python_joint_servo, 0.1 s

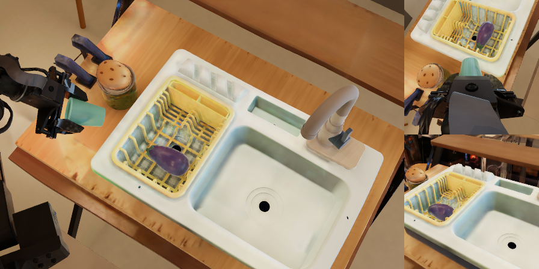R joints 51 6 10 -35 88 126, 255 164 125, 31 -49 -82, -92 -38 -12, 39. Camera 52 -165 790, 36 20 -91, 48 -87 0
arm.servo_j([0.895, 0.099, 0.171, -0.610, 1.529, 2.195])
arm.gripper.move(0.039)

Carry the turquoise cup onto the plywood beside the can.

arm.servo_j([0.995, 0.248, 0.073, -0.674, 1.595, 2.219])
arm.gripper.move(0.020)
